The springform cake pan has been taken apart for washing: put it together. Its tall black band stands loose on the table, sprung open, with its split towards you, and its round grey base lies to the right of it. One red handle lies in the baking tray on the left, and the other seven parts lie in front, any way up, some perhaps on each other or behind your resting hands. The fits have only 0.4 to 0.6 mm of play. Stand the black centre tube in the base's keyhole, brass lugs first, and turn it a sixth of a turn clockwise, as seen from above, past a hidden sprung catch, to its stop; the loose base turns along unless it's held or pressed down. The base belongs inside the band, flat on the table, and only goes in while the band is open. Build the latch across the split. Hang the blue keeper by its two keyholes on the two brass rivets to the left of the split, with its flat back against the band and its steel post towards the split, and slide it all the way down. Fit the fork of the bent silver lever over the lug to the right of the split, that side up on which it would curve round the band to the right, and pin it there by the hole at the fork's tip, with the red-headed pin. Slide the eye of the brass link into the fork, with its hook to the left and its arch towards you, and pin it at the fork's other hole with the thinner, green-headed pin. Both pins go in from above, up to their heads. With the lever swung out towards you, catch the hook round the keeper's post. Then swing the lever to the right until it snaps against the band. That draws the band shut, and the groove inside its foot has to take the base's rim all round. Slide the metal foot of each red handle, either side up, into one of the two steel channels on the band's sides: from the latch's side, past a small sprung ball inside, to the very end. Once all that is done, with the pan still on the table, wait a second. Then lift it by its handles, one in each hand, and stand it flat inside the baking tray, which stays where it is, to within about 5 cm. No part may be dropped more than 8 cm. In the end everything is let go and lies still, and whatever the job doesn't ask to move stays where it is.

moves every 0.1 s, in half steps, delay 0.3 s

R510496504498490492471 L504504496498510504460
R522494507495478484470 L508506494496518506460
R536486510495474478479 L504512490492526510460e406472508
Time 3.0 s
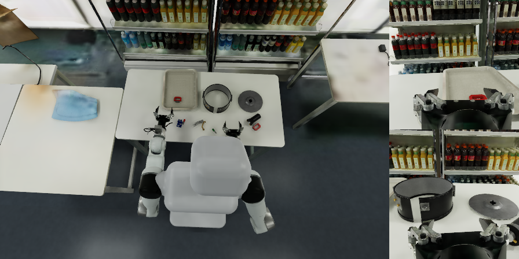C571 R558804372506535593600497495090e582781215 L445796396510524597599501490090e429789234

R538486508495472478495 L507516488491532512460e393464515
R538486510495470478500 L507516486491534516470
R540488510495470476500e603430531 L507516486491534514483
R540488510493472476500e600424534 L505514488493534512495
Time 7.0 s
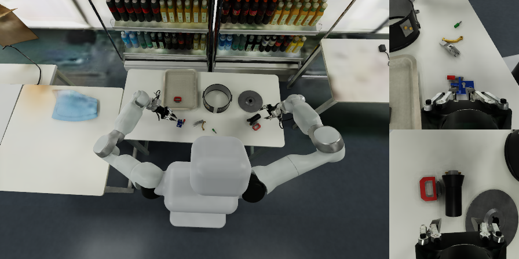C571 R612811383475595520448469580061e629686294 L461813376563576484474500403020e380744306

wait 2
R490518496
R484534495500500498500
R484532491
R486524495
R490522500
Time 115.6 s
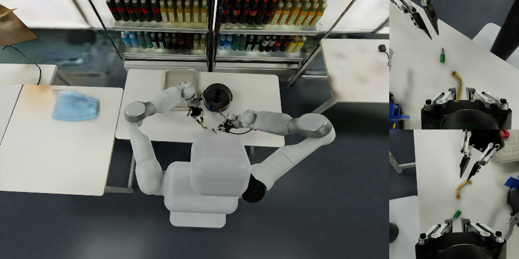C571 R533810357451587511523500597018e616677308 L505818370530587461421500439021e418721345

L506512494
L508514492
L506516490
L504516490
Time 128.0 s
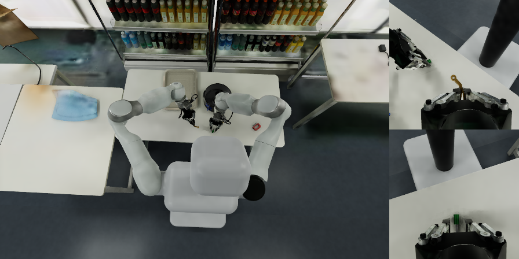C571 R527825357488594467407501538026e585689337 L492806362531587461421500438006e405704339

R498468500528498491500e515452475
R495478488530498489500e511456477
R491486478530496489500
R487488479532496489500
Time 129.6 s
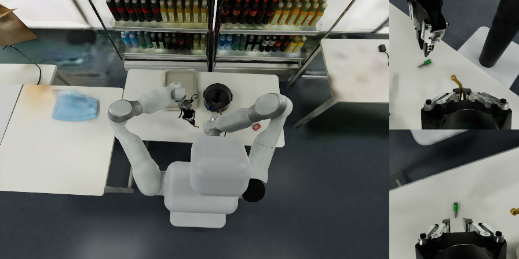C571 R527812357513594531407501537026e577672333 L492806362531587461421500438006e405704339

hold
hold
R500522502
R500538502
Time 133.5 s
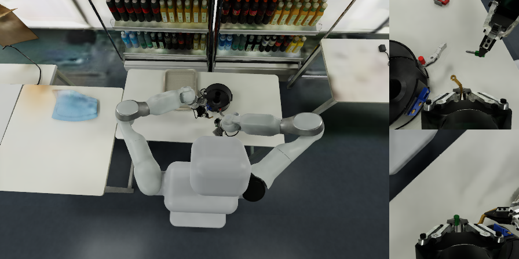C571 R532806363485594530435468569010e617689314 L519809378546588490472504404006e411711343

R511482512499526530491 L524504509500486498495e520492509
R511484512499526530491 L510502500e516472507
R510486510497526528491e530520445 L494502504
R511486512499526528491e524518449 L496500504
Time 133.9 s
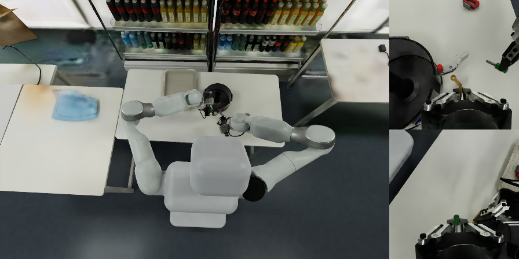C571 R534802365471590533458457580010e628695301 L529811382548588500492505400006e416716344

R515488513499526528491
R514492509497526528491 Le514468505
R515494511497526528491 Le516460505
R513494513499526528491 L492500506
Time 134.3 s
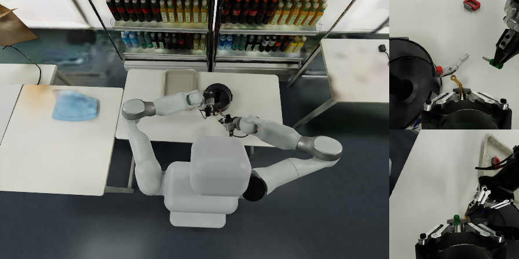C571 R536799368460583539484451586010e634700289 L529811382548588501492505400006e418712345

R515498513499526528491 L494502504
R513498511499526528491
R515500513497526528491 Le514474503
R515502511497526528491 Le516468503
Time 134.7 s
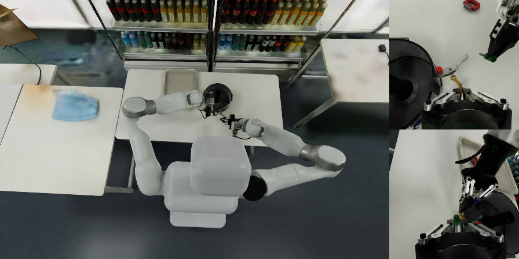C571 R538797371451574547511452587010e637705279 L530811382548588501492505400006e419707346

R517506513499528528491 L494500504
R514508509499526528491 L496500504
R514514507497526528491
R516514509495526528491 Le512478501
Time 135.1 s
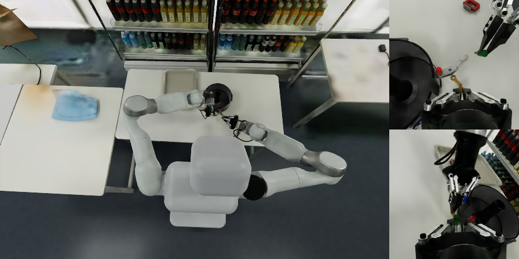C571 R540796374446563557537457582010e639709273 L530811382548588501492505400006e421704346

R516516507495526528491 Le514474503
R516514509497526526491 L496500504
R514516507497526526491 L496500504
R510514508497524526491
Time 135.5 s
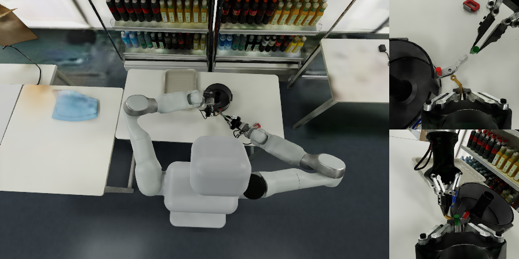C571 R543797377446552566560469573010e639711272 L530811382548588500492505400006e422702346

R506514502497514516491
R506512502499512514491 Le510484502
R508508508499516518491e493496530 Le512480501
R508512504497516518491e494494534 L496500504
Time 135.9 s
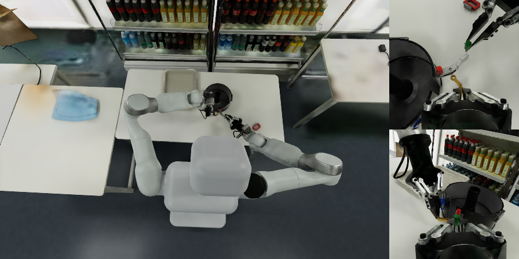C571 R546799379450543575577483561010e639712274 L529811382548588501492505400006e423700347

R506508506499516516491
R508508508499518518491
R504510502499510512491
R500506500
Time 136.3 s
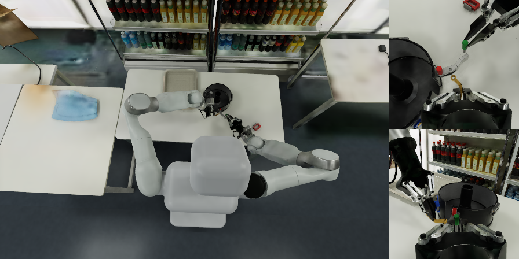C571 R548799380454537581585494552010e638712278 L529811382548588501492505400006e424698347

Re496494510
Re496494510
hold
hold
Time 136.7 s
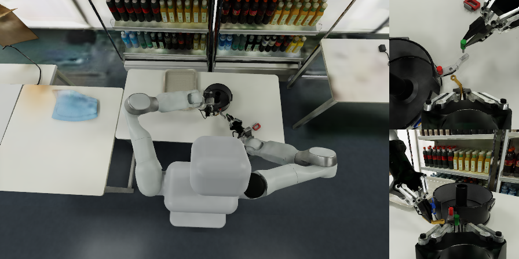C571 R548801381456534583588500547010e637713281 L529811382548588501492505400006e424698347

hold
R500514500 L504500502502504504495
R500526500 L506500506502506504495
R502524498 L506498504
R498520498
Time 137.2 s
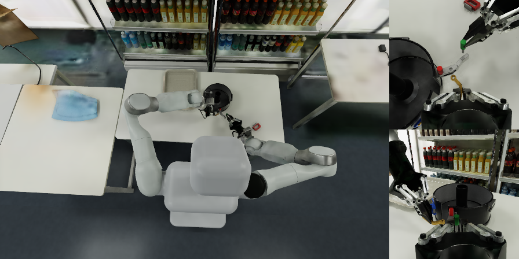C571 R548801381456534583588500547010e637713282 L529811382548588501492505400006e424698347

R496518498e491496528
R496514496e491494524
R500506498 L506502498
L510502500
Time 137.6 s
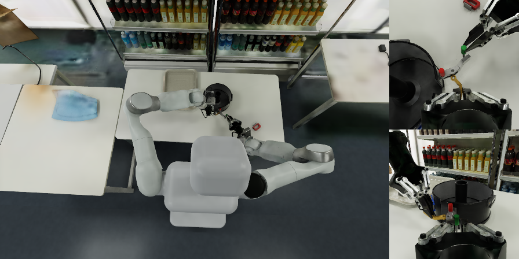C571 R548805381456534583589500546010e636714286 L530811383547588501490506401006e426697347

L512500499e516494503
L512500501e516496503
L510500504
L512500503
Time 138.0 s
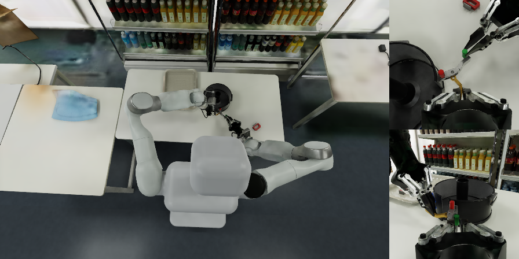C571 R548806381456534583588500547010e635713289 L531811383546589500490506401006e428697347

L508500502
L504500500
hold
hold
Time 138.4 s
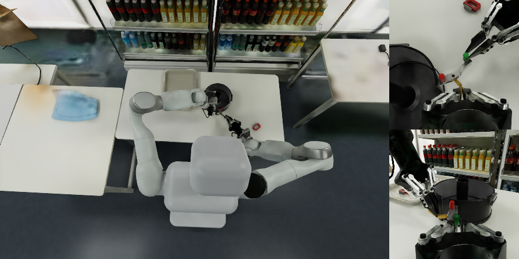C571 R548806381456534583588500547010e635713288 L533811384546589500489506401006e430697348

hold
R500478502
R500458504
R485462515502500504491
R473480521
R471490521504498502491
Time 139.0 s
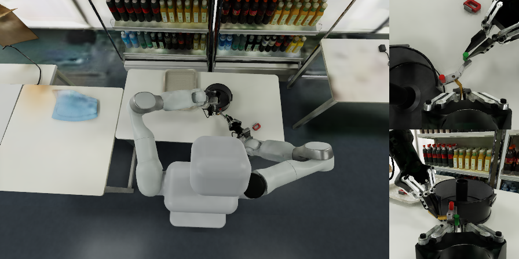C571 R548804381457535583589499547010e635713288 L534811384546589501490506401006e430697348

R485494513
R488498511
R488498511502500502491
R486498511
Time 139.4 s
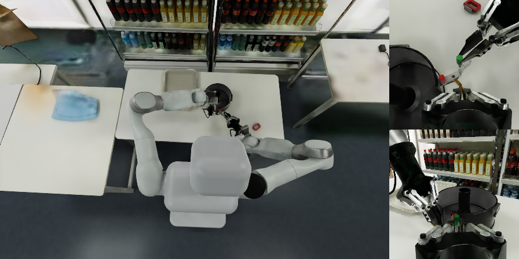C571 R544800385456532584588500547010e634712290 L534811384546589501490506401006e430697348

R488502511
R487498513
R488498511502500502491
R490498508
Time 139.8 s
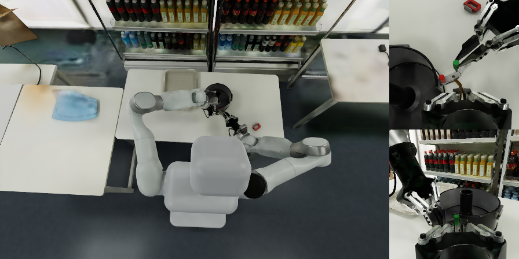C571 R542800387455531584588500547010e633713293 L534811384546589500490506401006e430697348

R496500502
hold
hold
hold
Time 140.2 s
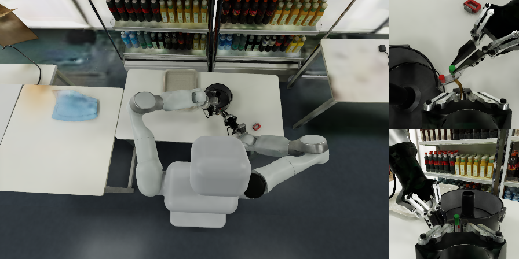C571 R540800388455530584588501547010e632713296 L534811384546589500490506401006e430697348

R500504500
R500508500
R500510500
R498510500
R498510502
R500510502
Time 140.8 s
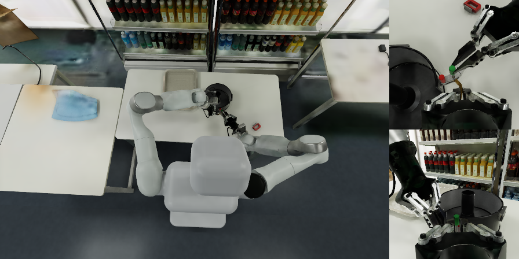C571 R540801388455530584588501547010e632714296 L534811384546589500490506401006e430697348

R500506502
hold
hold
hold
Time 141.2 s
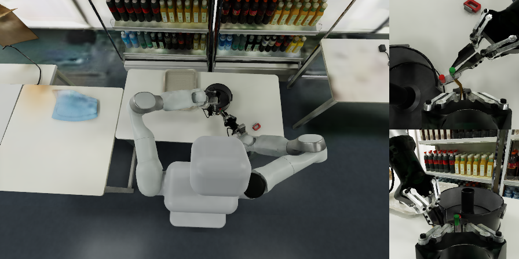C571 R540803389455530584588501547010e631715298 L534811384546589501490506401006e430697348

R498504500
R498510500
R500512500
R500512502
R500514500
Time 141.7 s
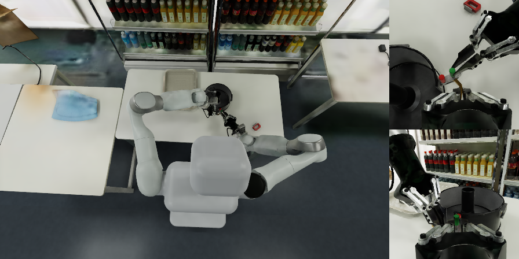C571 R540803389455530584588501547010e631715298 L534811384546589501490506401006e430697348

R500514500
R500508500
hold
hold
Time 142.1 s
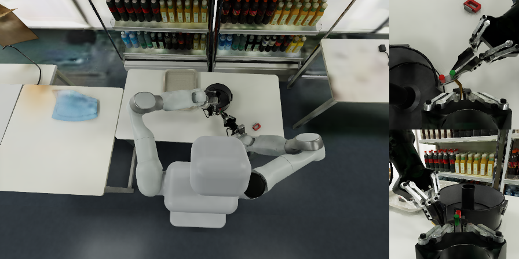C571 R540806389455530584588501547010e630716299 L534811384546589501490506401006e430697348

hold
R500500500498500500514
R500500500498500500509
R500500500500500500506
hold
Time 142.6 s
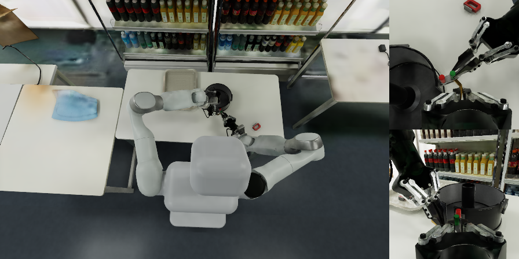C571 R540807389455530584588501547011e630717300 L534811384546589500490506401006e430697348

hold
hold
R504480492
R509460484500498498500
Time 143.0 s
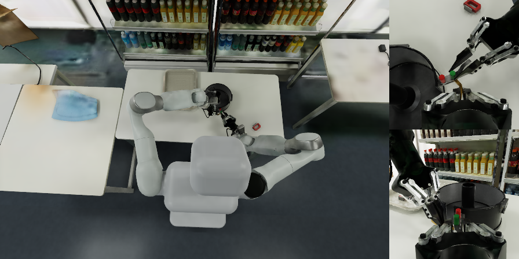C571 R540807389455531584588501547019e630716299 L534811384546589500490506401006e430697348

R507460488498484490500
R504468498495472484500
R509472512495472480500
R511478516495472480500
R509482518495470480500
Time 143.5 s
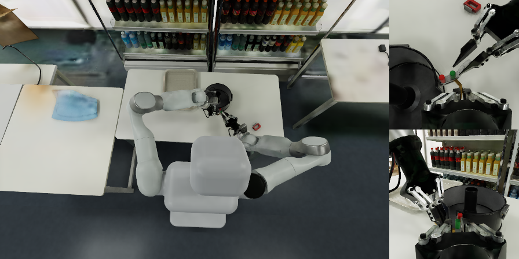C571 R540801386450534579584498554019e633712293 L534811384546589500490506401006e430697348

R513484517495472478500
R511484518495472478500
R507484516495470480500
R509488518495470478500
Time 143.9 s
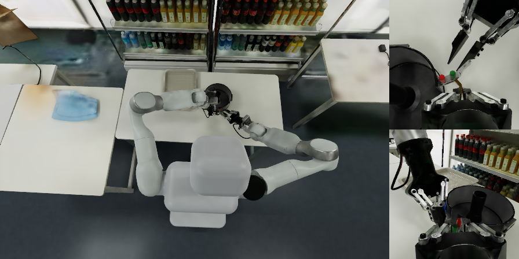C571 R541798388439546565569489572019e635705288 L534811384546589500490506401006e430697348

R509490518495470478500
R507490516495470478500
R511492518495470478500
R509494518495470480500
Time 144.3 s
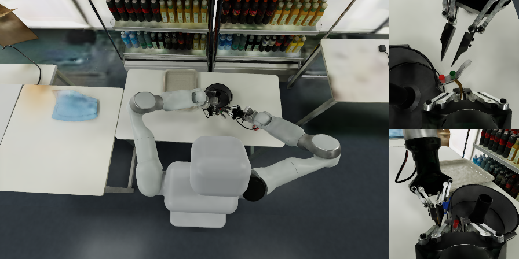C571 R542796389434558548549484586019e633699292 L534811384546589500490506401006e430697348

R509496520495472480500
R509500518495470478500
R507500518495470478500
R507502518495470478500
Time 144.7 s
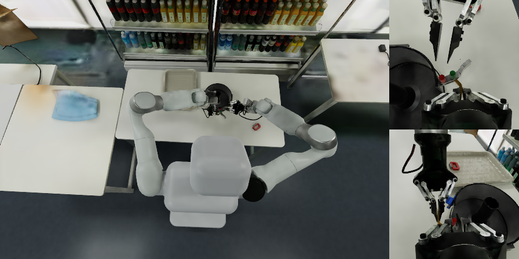C571 R543796391435570530525483595019e627692301 L534811384546589500490506401006e430697348

R507504516495470480500
R509510516495470480500
R509512516495470478500
R507512516493470478500
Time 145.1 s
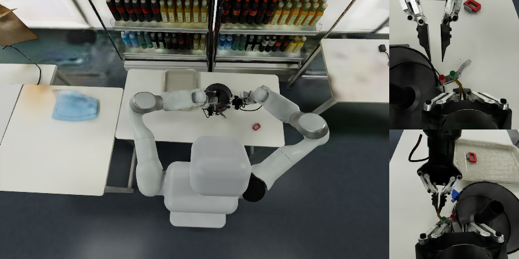C571 R544796393442580512500485599019e618688312 L534811384546589500490506401006e430697348

R507510516493470480500
R509512516495472478500
R509514516495472478500
R504520510495476484500
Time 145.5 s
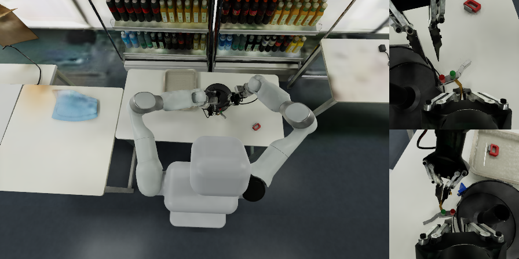C571 R545799395453588496476492597019e606686323 L534811384546589500490506401006e430697348

R504526508498486490500
R504524502498490492500
R502520498498494494500
R502516498
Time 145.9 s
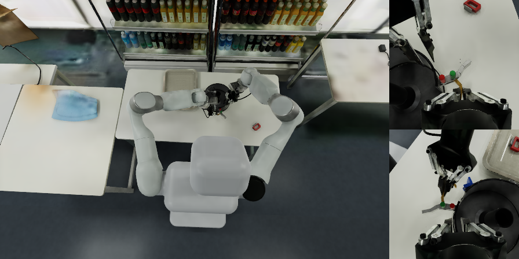C571 R546802397466593486458499591019e595687331 L534811384546589500490506401006e430697348

R504516498
R502516498
R500518498
R502512498
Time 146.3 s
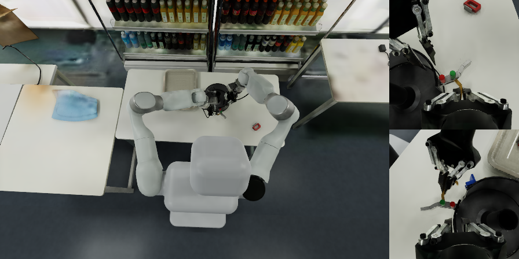C571 R546806397469594484455501589019e592690334 L534811384546589500490506401006e430697348

R502506498498500500482
R502500500500500500482
R500500498500502500490
hold
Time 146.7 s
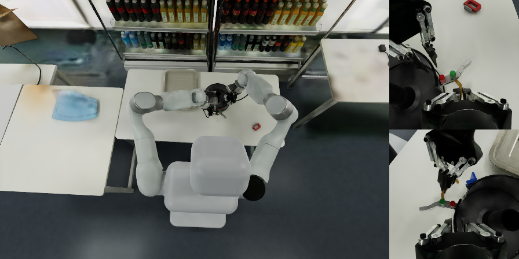C571 R546808397470594484455501589014e592691334 L534811384546589500490506401006e430697348

hold
hold
hold
hold
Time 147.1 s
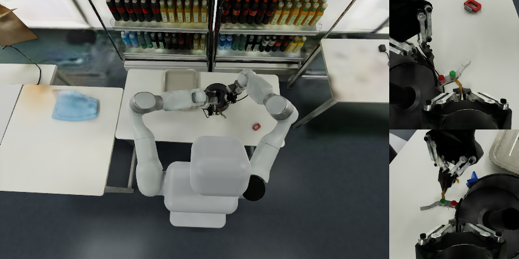C571 R546808397470594484455501589005e592691334 L534811384546589501490506401006e430697348

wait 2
L494500502496510498495
L488500503490518494495
L488502507492518496495
L490504506498516498495
L492502508500516500495e500518502
L488502509500514500495e498520502
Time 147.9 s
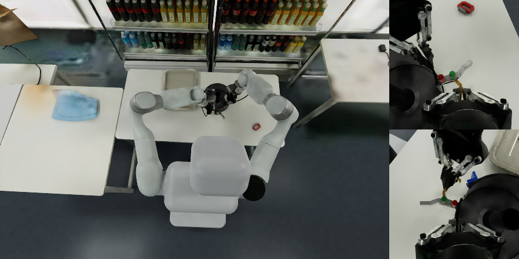C571 R546808397469594484455501590005e592691334 L532810384548587493482502402006e430697348

L492500508500508498495
L486502511
L485502513500504502495
L485502515500508502495
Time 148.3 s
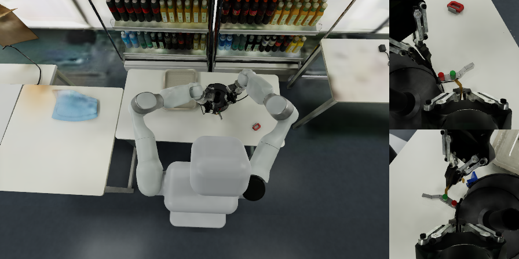C571 R546808397469594484455501590005e592691334 L530810385548587487471502404006e431700349

L491502514502512500495e504520504
L497502512500516500495e508526504
L500500510500516498495
L501502512500518500495
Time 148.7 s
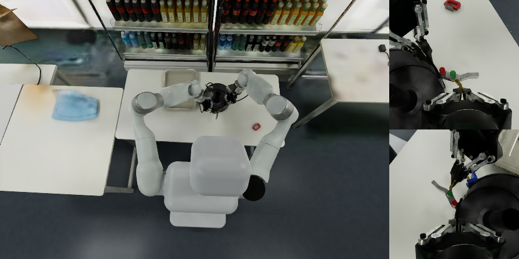C571 R546808397469594484455501590005e592691334 L527810387546587485465502406006e431700349

L502502506500518500495
L506502504502516500495
L508502500500510500495
L512502495e504522502
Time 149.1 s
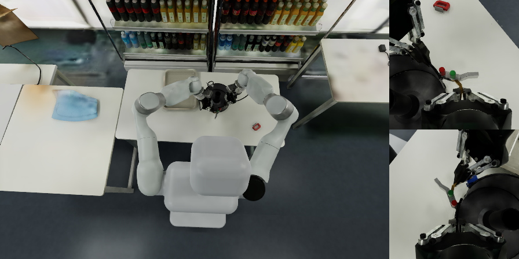C571 R546808397469594484455501590005e592691334 L527810388544587478453502412006e434704350

L508502498e498520500
L508500498
L504500498
L504500498
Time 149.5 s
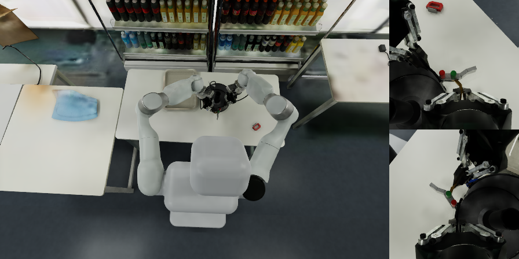C571 R546808397469594484455501590005e592691334 L528811388542587476447502415006e437706350

L504500498
L504500498
L504500498
L504500500
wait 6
R500500500500498500516 L502500498502502500514
R500500500500498500516 L502500498502502500508
R500500500500500500513 L500500500500500502506
L494500504
L494500504
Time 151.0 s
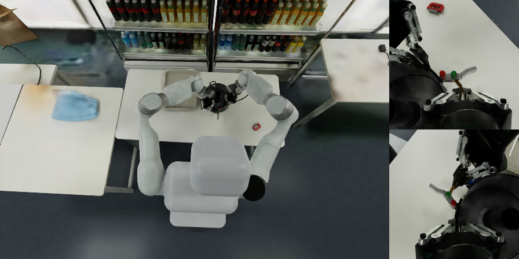C571 R546808397469594484455501589011e592691334 L529811387543587475447502415011e437707350

L492500504
L492500504
R504480502 L488478505
R506458502 L484456505
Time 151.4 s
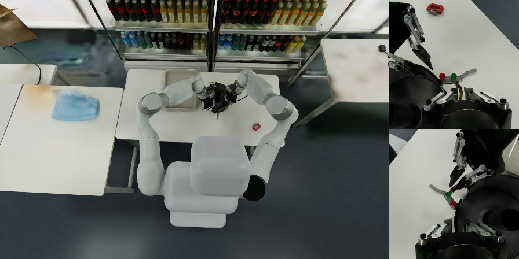C571 R546808397469594484455501589019e592690334 L530811387543587475447502415014e437707350

R500450500502516504500 L482450507502482498500
R492456490502530506500 L480456507502468494500e421484481
R487470481500534508500 L476470501502466494500e415498478
R483480477500534508500 L484478499502464494500
R487488475502534508500 L486486493500464494500
